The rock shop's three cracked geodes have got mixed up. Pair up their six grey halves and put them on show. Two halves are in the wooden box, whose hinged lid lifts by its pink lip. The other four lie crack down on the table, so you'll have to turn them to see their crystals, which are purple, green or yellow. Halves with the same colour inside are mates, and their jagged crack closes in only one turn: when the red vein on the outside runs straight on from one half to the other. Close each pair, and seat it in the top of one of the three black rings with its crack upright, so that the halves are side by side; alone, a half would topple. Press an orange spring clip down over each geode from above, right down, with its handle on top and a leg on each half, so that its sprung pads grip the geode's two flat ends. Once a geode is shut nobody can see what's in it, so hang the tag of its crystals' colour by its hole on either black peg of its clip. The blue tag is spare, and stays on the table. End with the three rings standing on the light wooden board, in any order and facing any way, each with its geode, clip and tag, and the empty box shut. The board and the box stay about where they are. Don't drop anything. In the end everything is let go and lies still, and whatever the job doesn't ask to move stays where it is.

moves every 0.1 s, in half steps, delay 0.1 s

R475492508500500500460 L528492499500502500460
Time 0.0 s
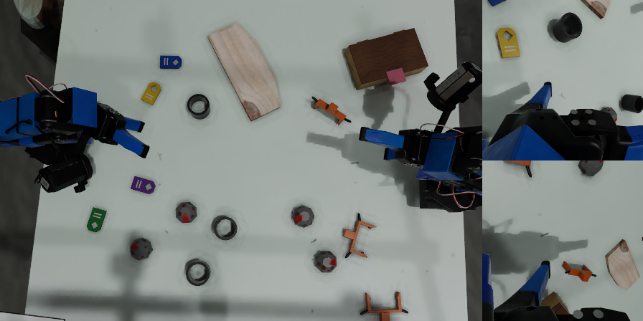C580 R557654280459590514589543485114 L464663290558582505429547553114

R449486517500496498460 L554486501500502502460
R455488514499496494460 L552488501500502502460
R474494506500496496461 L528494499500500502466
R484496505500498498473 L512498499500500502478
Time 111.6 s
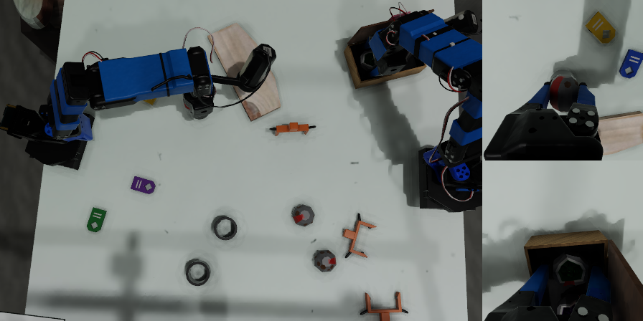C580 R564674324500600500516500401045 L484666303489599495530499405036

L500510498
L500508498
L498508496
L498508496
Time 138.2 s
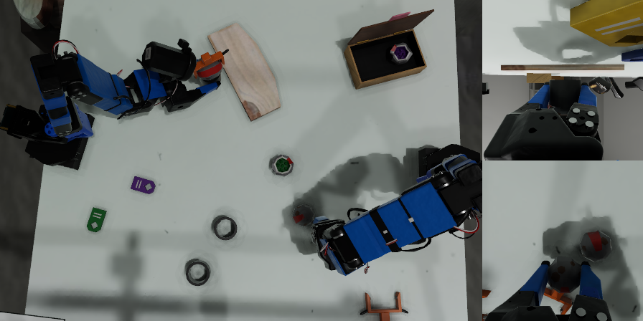C580 R537670248501600500521500402035 L491670317584542533538497407038

R487492561500482502490 L531490559502484496490
R487492559500482502490 L529492552504488496490
R486490566500478502490 L527492552503488494490
R487492561500482502490 L527490550503490494490
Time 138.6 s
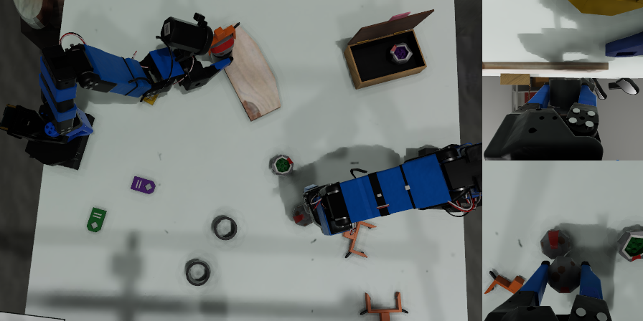C580 R534669261500600500537500407035 L496670328580543542547497412038

R493494553500486500490 L521490532504494496490
R494496545500486498490 L514490517502496496490
R495498539500488498490 L511492511
R493496531500490500490 L509492513504498496490
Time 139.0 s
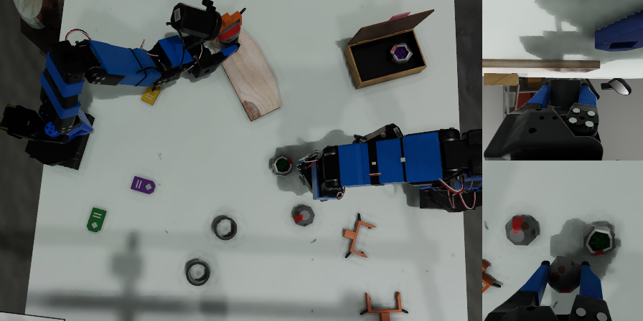C580 R532668272500600500547500412035 L499670333578543545551497414038

R496498524500492498490 L509492511503498494490
R497500516 L509492507503500494490
R499500506 L509494507
L509498509502498496490
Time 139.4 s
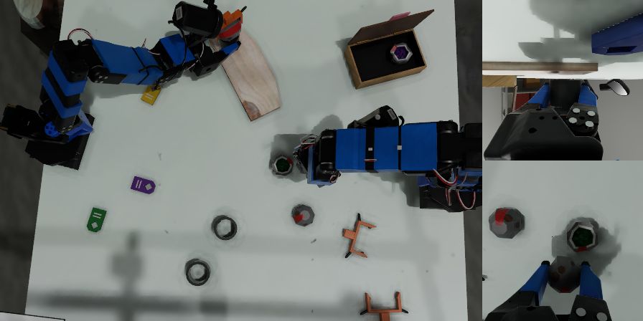C580 R531668276501600500551500414035 L499671334578543546552497414038

L507500509
L507502507
L507504505503500494490
L506502503503500494490
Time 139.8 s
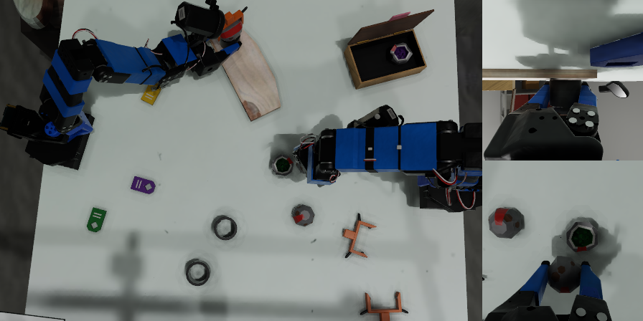C580 R531668276501600500551500414035 L500673335578543546552497415038

L506498503
L504494504
L504494502
L504496502
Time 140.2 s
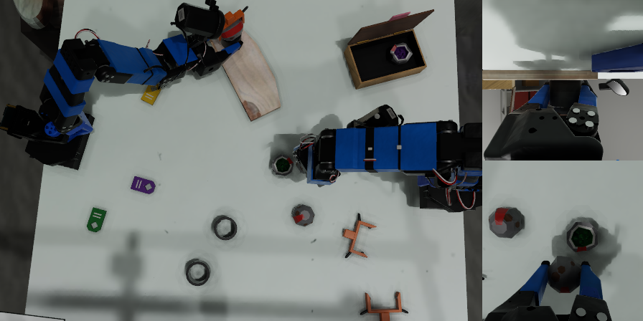C580 R531668276501600500551500414035 L500673335578542546552497415038

L504498502
L502496504
L502496502
hold
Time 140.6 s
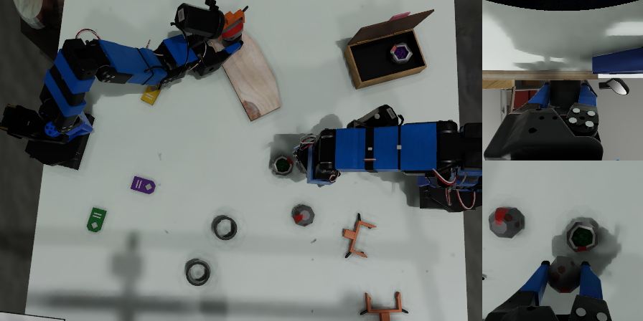C580 R531668276501600500551500414035 L500673335579541547552497415038

R478500498 L500500502500500500514
R457500496 L502498500500500500509
R463500495 L500500500500500500505
R472500497500502502490 L501504492498502502500
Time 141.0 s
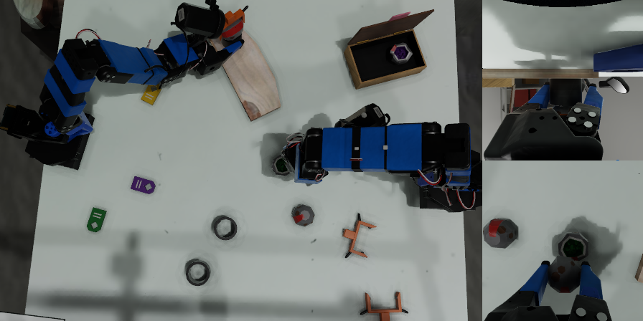C580 R526667277501600500551499414035 L501672336579540547552497415046

R474502496 L507502485498506502500
R482502498 L505504488
R494506497 L501504494
R498510496 L501502494
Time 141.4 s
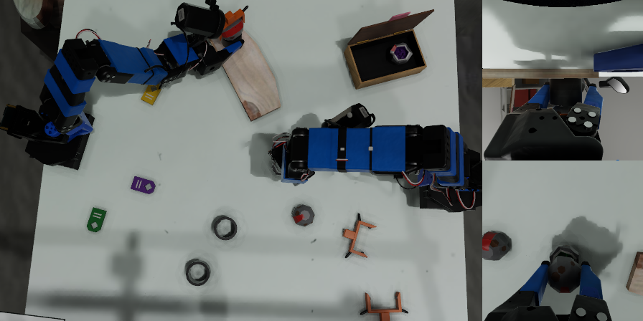C580 R522668277501600500551499414035 L501672336579540547552497415046

R498514496 L501504494
R498514496 L501504494
R498510496 L501502494
R500510496 L502500496
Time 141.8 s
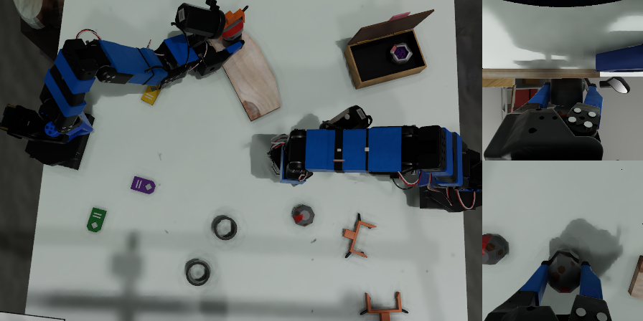C580 R522670277501600500551500414035 L501672335579540546552497414046

R500514496
R500512496
R502508496
R500508496
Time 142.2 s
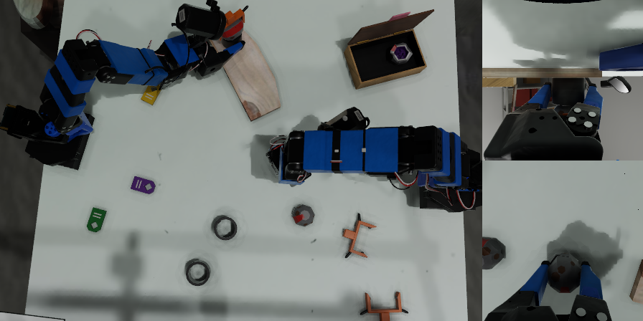C580 R521672277500600500551500414035 L501672335579540546551497414046

R502506496
R502504496
R502504496
R502502496
R502502496
R502504496
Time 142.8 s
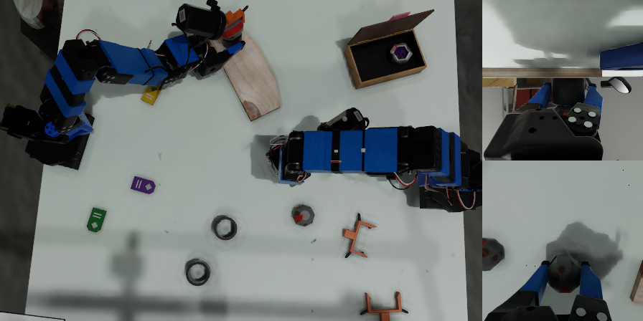C580 R521672277500600500551500414035 L501672335579540546551497414046

R502502496
hold
hold
hold
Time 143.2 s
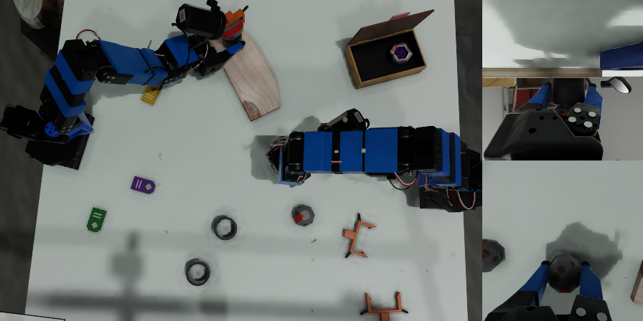C580 R521672277499600500551500414035 L501672335579540546551497414046

hold
R500502500500500500514
R500502500500500500512
R502500500500500500510
hold
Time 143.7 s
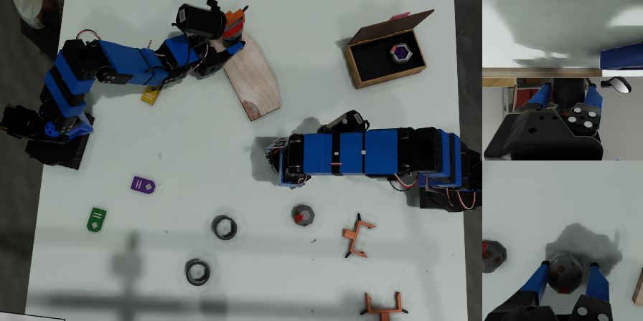C580 R521673276499600500551500414044 L501672335579540546551497414046

hold
R496498502
hold
R498496498
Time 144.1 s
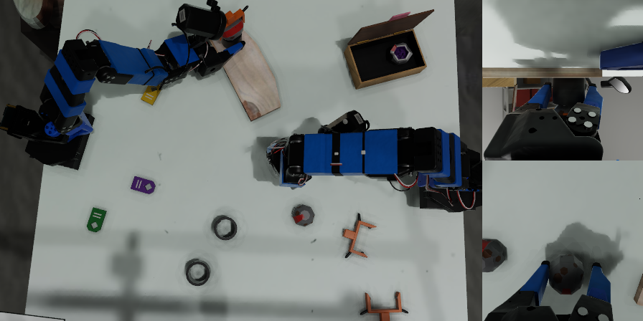C580 R521673276500600500551500414045 L501672335579540546551497414046

R497492494500498502500
R498494498
R498496498
R498496498
R498496498
R498496498
R498496498
R498496498
hold
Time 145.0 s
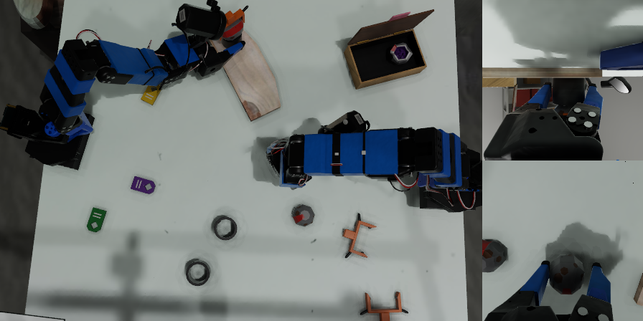C580 R521673276500600500551500414045 L501672335579540546551497414046

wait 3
R500474500 L476490484
R498448500 L453480470
R496448500 L453484472
R497476484500494504500 L455486472496500502500
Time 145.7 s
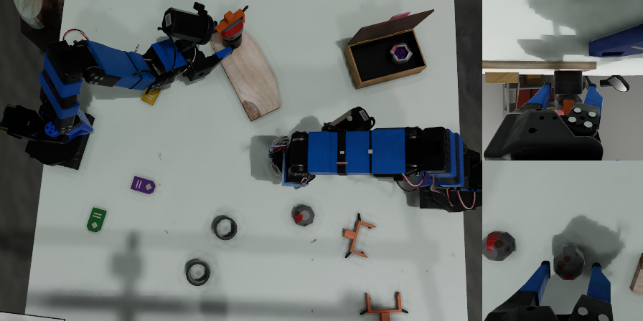C580 R522667276502600500552499414045 L495670331579541546551497414046

R501498466500488502500 L451484468494498503500
R507504445500480502500 L459494472489498507500
R512504435500476500500 L472504478483496510500
R511502443500478500500 L478506482483496508500
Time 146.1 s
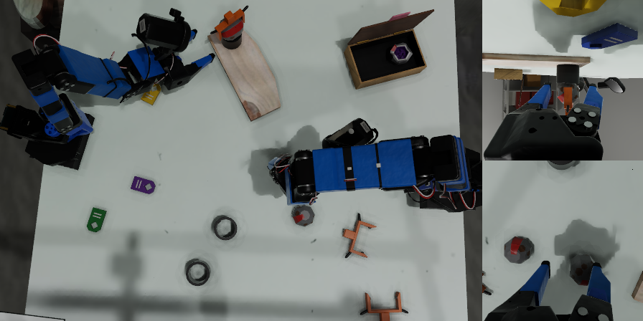C580 R522665267499600500561500421045 L487666326578545544552494415046

R515504444500478500500 L476506480483496510500
R520504438500476500500 L472508474479496514500
R522504438500476500500 L472508474479494512500
R527502441500476500500 L472508474479494512500
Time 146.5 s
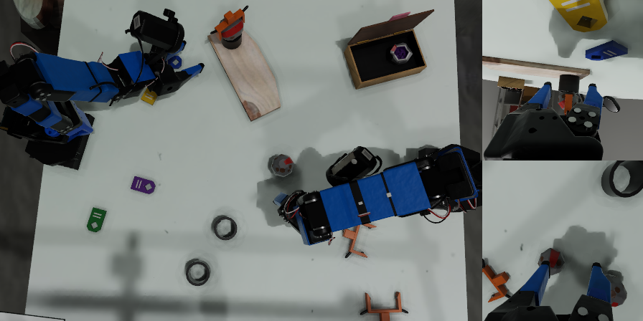C580 R526665254499600500574501432045 L482667321573556539555486418046

R533504441500474500500 L470508475479494514500
R533504443500476500500 L472506476481494514500
R535504447500476500500 L472506474479494516500
R541504446500474500500 L469508473479494516500
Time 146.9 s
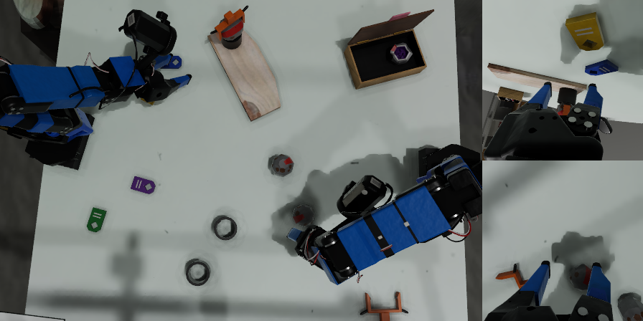C580 R532666242499600500585501447045 L476668316565569532560480423046

R542504452500474500500 L472508474481494514500
R544502456500474500500 L470508475481494516500
R550502455500474500500 L467506473482494518500
R549504459500476500500 L472506474483494516500
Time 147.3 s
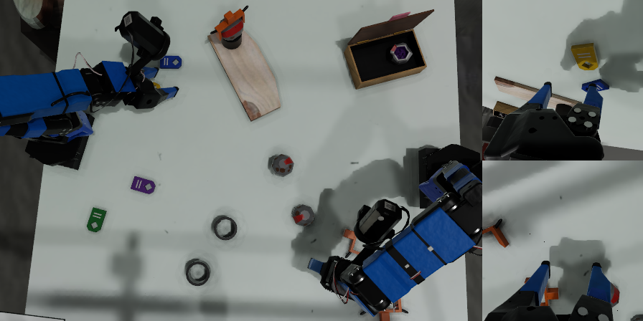C580 R541666231499600499594501465045 L470669310555580524566476428046

R551504465500476500500 L472508474484494518500
R557504465500472500500 L467508473482492520500
R553502469500474500500 L470506475486494517500
R556504475500476500500 L469504473486496519500
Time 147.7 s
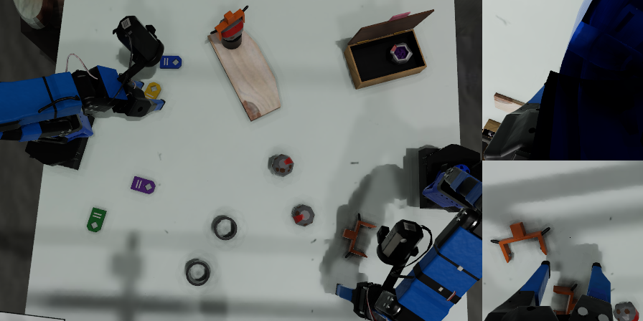C580 R552667223499600499599501483045 L464670304544589516572476434046

R558504479500476500500 L465506471484496522500
R553504481500476500500 L472504476488496519500
R529502489500486500500 L485504485493498511500
R526502494500490500500 L496502496
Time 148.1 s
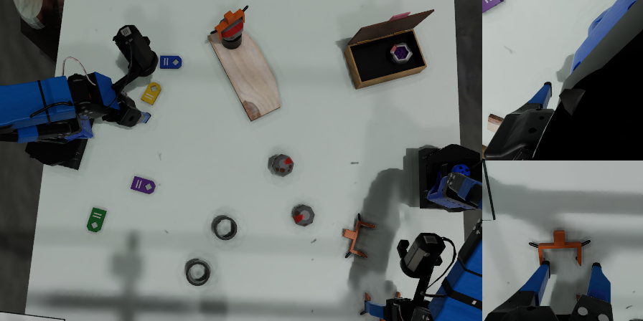C580 R563667219499600499600501500045 L458671299530595508576481438046

R528502495500488500500 L498500500
R528502495500488500500
R522502496500492500500
R518502496500494500500 L498502498
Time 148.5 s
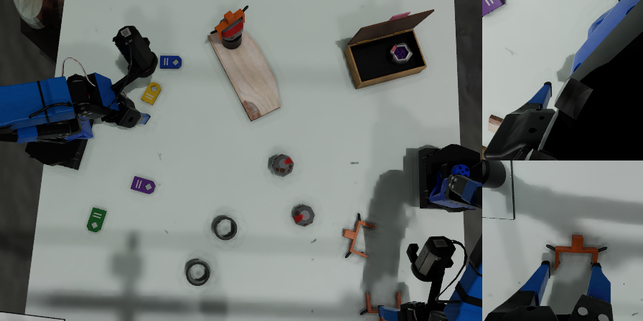C580 R568668217499600499600501508045 L458671299530595508576481438046

R514500499500494500500
R514500499500494500500
R514502499500494500500
R514502499500494500500 L498500500
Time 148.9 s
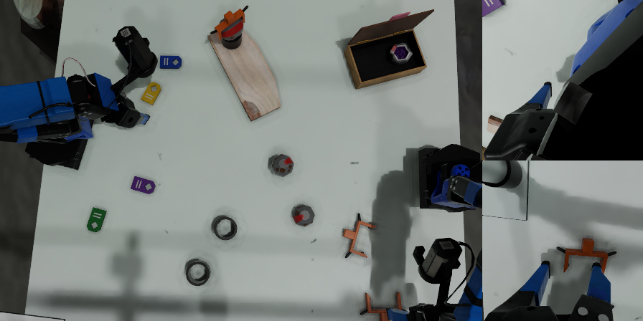C580 R571668217499600499599501513045 L458671299530595507576481438046

R510502499
hold
hold
hold
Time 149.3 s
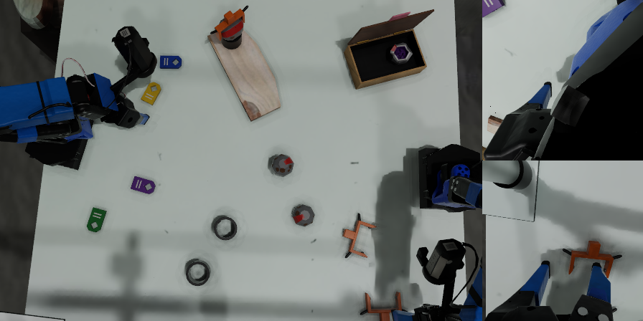C580 R573668216499600499599501515045 L458671299530595507576481438046

hold
R475512510502514500473 L505502514497490510488
R455522518504526500473 L510504523493482517488
R462520520504524500482 L518498522499484506492
R483512512504512500495 L514500523495484511500
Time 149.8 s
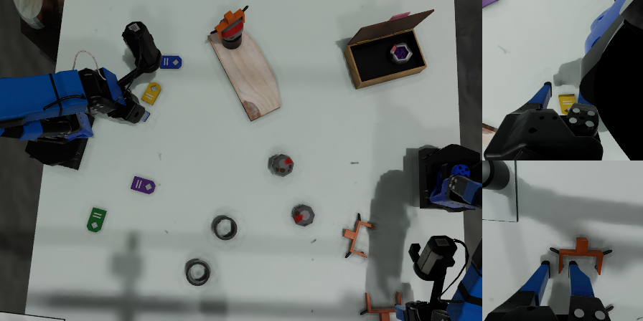C580 R568669218499600498600501506021 L458672301520598506582487444035

R493506507 L513504529492482519500
R496516504 L515504531492482519500
R496524504 L514504527493486515500
R498524504 L510504521493488513500
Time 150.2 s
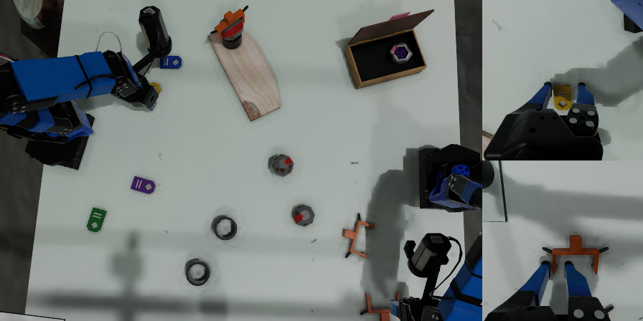C580 R567672218499600498600501503019 L460673306506600501589495454034

R499516506 L505502512497494506500
R498514504 L505506508
R496516500 L505510506
R496518498500500500500 L505512506500496498500
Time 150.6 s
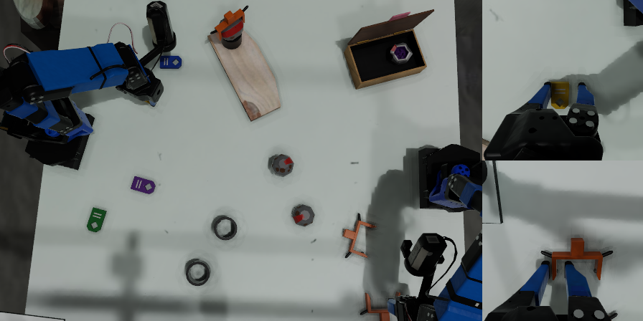C580 R567675219499600499600501503019 L460674307500600498591499458034

R496518498 L505514506
R496512500 L502512504
R496506500 L502506504
R496502500 L500506502
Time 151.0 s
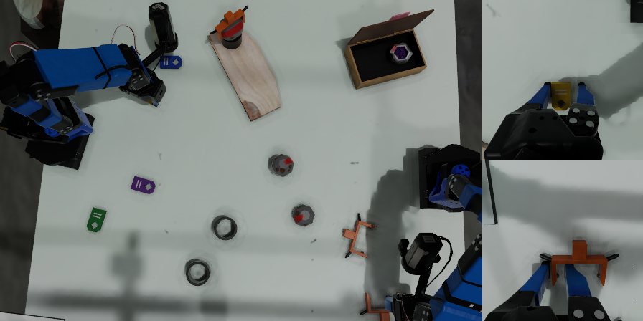C580 R567677219499600500600501503019 L461676308501600499591498458034

R496502498 L502506502
R496502498 L500504502
R496502500 L500504502
L502504502
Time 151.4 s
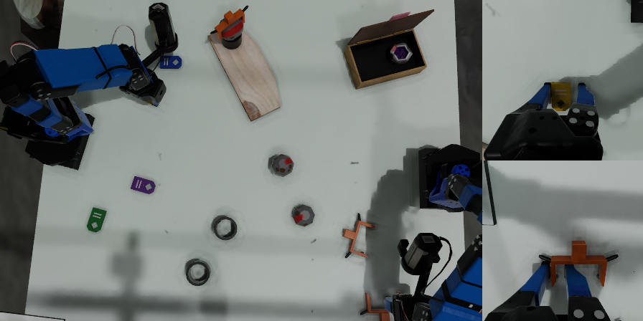C580 R567677219499600500600501502019 L461677308501600499591498458034

L502504502
L500504502
hold
hold
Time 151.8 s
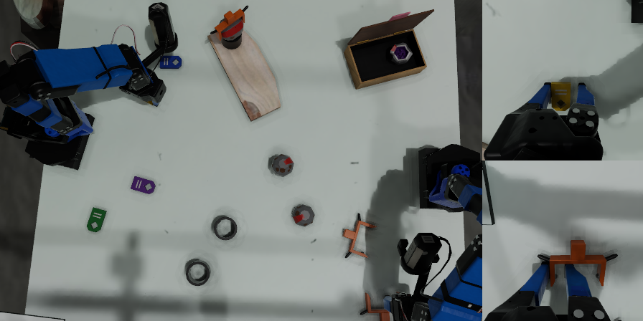C580 R567678219499600500600501502019 L461677308501600499591498459034

R498502500500502500482 L500500504500498498466
R496500502502504500482 L503498506502496498466
R496500502502502500492 L502500500500500500476
L500500498500502500478
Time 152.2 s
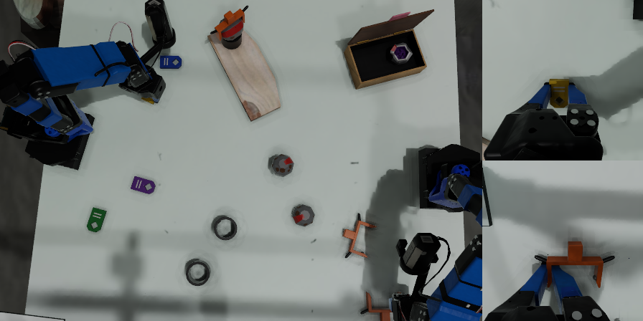C580 R566678219499600500600501501004 L461676309503600500592497461023

L500500498500502500478
L500502498500502500478
R500464500498500500497 L500466500
R498426498 L502432500
R497446494 L508448503
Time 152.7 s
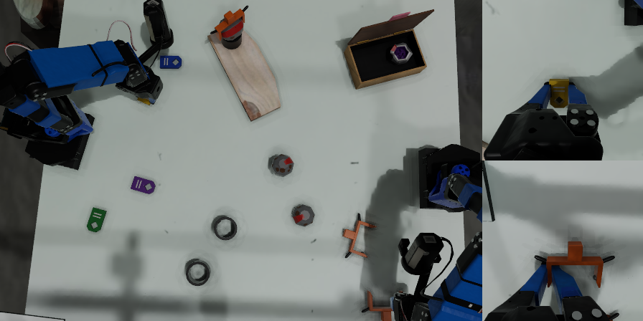C580 R566674220500600502600500501004 L460673309500600498592499461022

R499482494 L506484503502504496490
R489492507490508503497 L511492507507510487490
R475488516482514506497 L521488514516516476490
R466486525479520508497 L526486520519516470490
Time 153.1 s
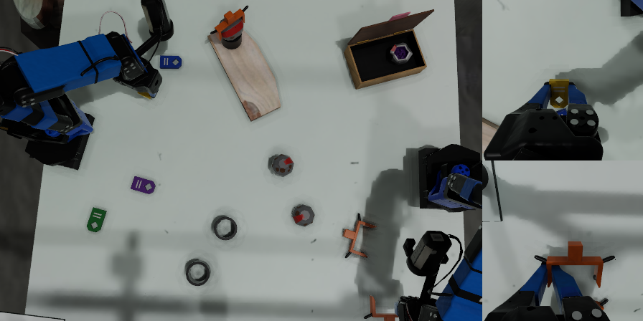C580 R564668219498600495600502497004 L462669310507600502590495457022

R460480526477526510497 L526488520522516472490
R460478526477526512497 L526486518522516472490
R460480526475524514497 L524486518522516474490
R460480526477524514497 L524488520524516474490
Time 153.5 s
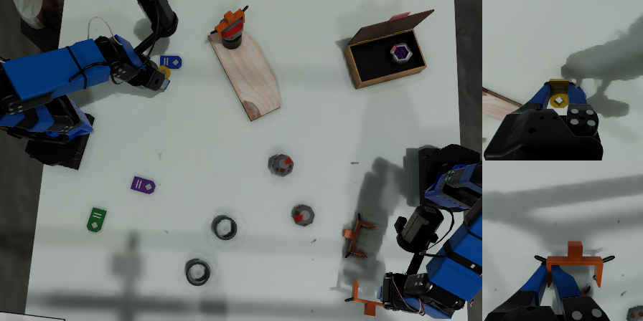C580 R556665224488597479597508478004 L467667314528595515582484445022

R462480526479524514497 L524488520524514474490
R479488514487514509497 L522486520526514476490
R497496506496504502497 L522486520526514476490
R500498502 L522488518526512478490
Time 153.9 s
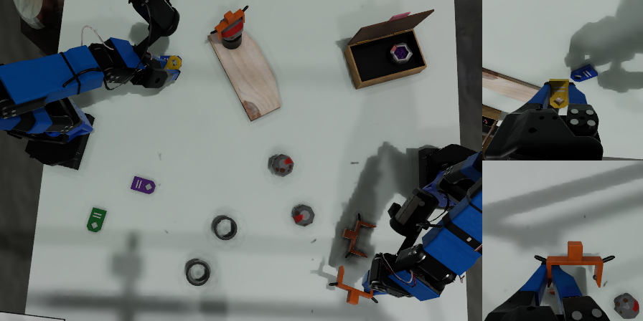C580 R550662228477593471593512465004 L472665318547584527572481433022

R500500500 L522490516526512480490
L522490518526512480490
L520490520528510479490
L520490518528510481490
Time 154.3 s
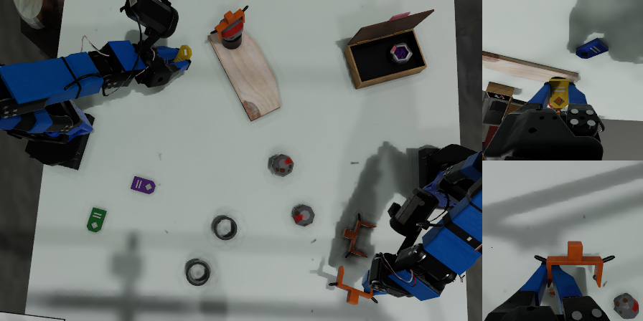C580 R550662228477593471593512465004 L478663322563567538563484424022

L520490518528510481490
L522486520530508481490
L522486518529506483490
L515488513519504488490
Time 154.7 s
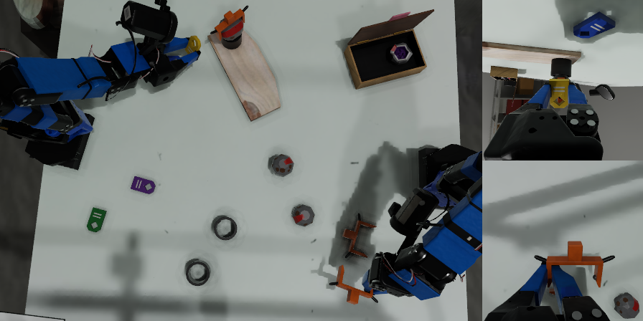C580 R550662228477593471593512465004 L482661325574549546556493417022

L513496513509502493490
L515498515506500495490
L515496513506500495490
L513494513506500495490
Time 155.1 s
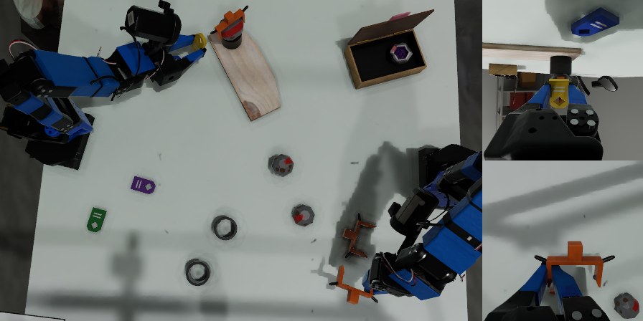C580 R550662228477593471593512465004 L484662327576544547555495416022

L513496513
L515494513506500497490
L513494511506500497490
L509492509
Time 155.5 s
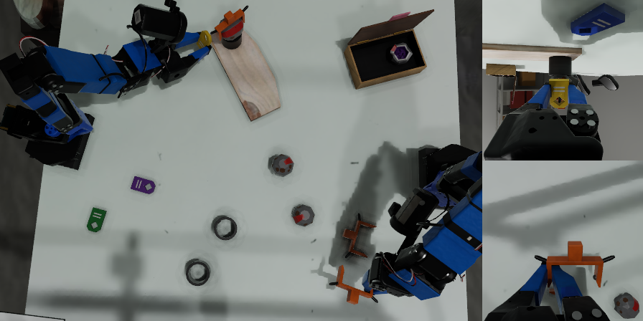C580 R550662228477593471593512465004 L487663329577543548555496416022

L505492506
L502490504
L505490506
L505490506
L505490506
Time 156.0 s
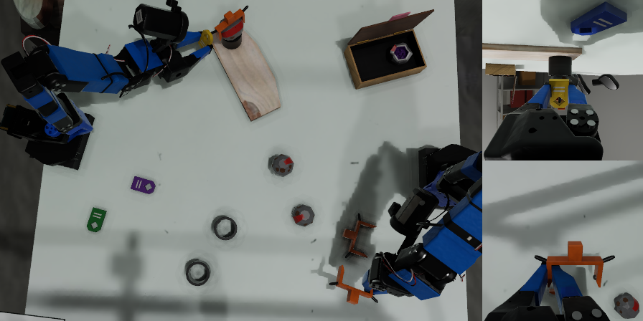C580 R550662228477593471593512465004 L487663329577542548555496416022

L502494502
hold
hold
L500494500500500502490
L498490500498500504490
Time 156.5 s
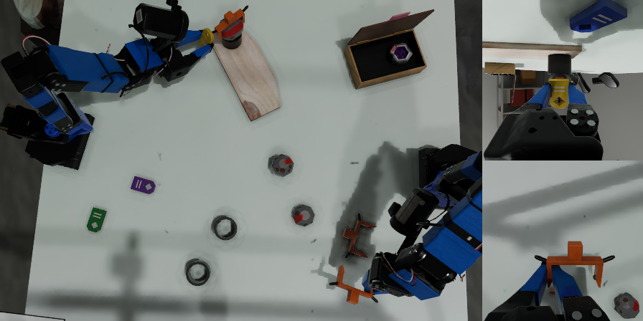C580 R550662228477593471593512465004 L487663329577542548554497416022

L502496504
L507506505
L511508505
L509510507
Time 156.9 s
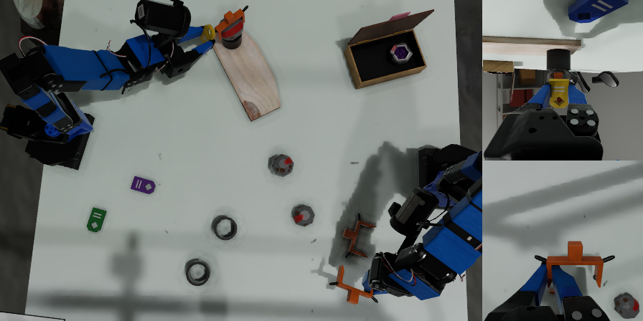C580 R550662228477593471593512465004 L488662330577542548555497416022

L506502503
L502504502
L504504502
L502504502
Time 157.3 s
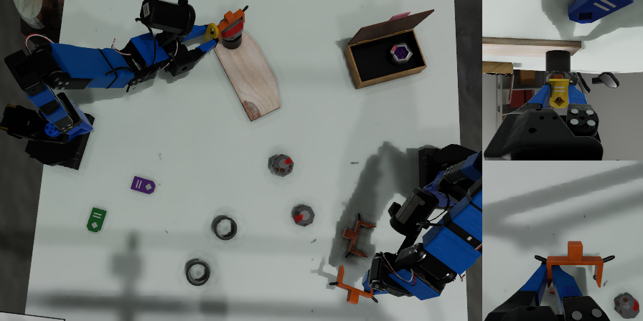C580 R550662228477593471593512465004 L490662331576542549555497416022

hold
hold
hold
L500502500498500500514
L500502498498500500514
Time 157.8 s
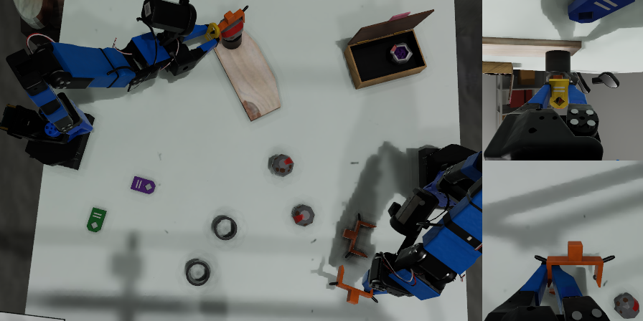C580 R550662228477593471593512465004 L490662332577542549555497416023

L500502500500500500512
hold
hold
hold
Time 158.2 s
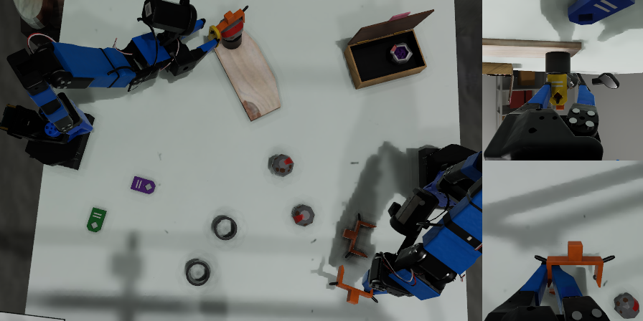C580 R550662228477593471593512465004 L490663332576543549555497416035

hold
L503500494500502500500
L507500489500504500500
L507500489
L503500494
L503500494
L501500494
L502500496
L504500496
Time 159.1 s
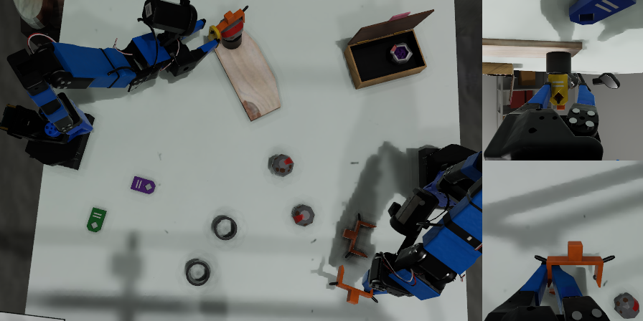C580 R550662228477593471593512465004 L490663331577543548554497416035

L502502496
hold
hold
hold
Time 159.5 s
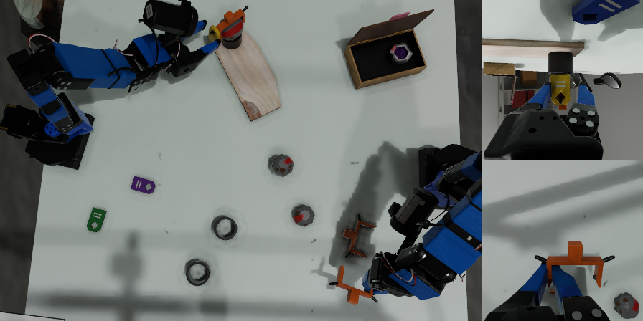C580 R550662228477593471593512465004 L490663331577543548554497416035

L476490484500500502517
L453478468498500502517
L459484474498500502510
L481500488
